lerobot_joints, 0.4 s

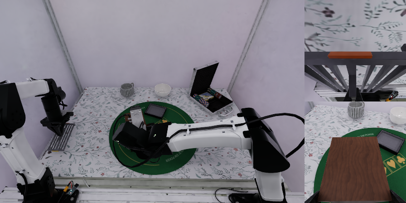R joints 79 118 95 -28 50 44, 222 74 169, 83 25 -50, 29 -96 0, 86. L joints 11 105 78 -81 -3 12, 252 460 85, -31 -2 -95, -2 -100 2, 5. Camera -167 -1 655, 76 2 -65, 2 -100 0
{"right_j1.pos": 79.1, "right_j2.pos": 117.9, "right_j3.pos": 95.0, "right_j4.pos": -28.5, "right_j5.pos": 49.8, "right_j6.pos": 44.3, "right_grip.pos": 91, "left_j1.pos": 11.1, "left_j2.pos": 105.2, "left_j3.pos": 78.0, "left_j4.pos": -80.9, "left_j5.pos": -2.9, "left_j6.pos": 12.5, "left_grip.pos": 6}

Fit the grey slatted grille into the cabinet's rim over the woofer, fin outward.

{"right_j1.pos": 79.1, "right_j2.pos": 117.9, "right_j3.pos": 95.0, "right_j4.pos": -28.5, "right_j5.pos": 49.8, "right_j6.pos": 44.3, "right_grip.pos": 76, "left_j1.pos": 8.7, "left_j2.pos": 89.7, "left_j3.pos": 67.8, "left_j4.pos": -73.8, "left_j5.pos": 11.6, "left_j6.pos": 19.5, "left_grip.pos": 0}
